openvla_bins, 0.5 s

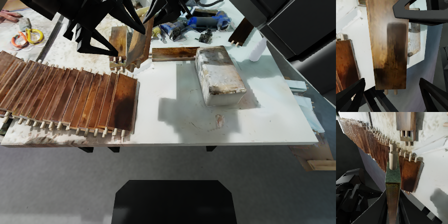R -48 -223 371, -76 50 40, 62 42 66, 14. L -86 -145 303, 62 29 73, 78 -27 -56, 85. Base. Camera 382, 0 -50 -87

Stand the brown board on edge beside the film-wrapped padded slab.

132 146 133 122 154 110 0 74 112 114 133 128 130 247 128 128 128
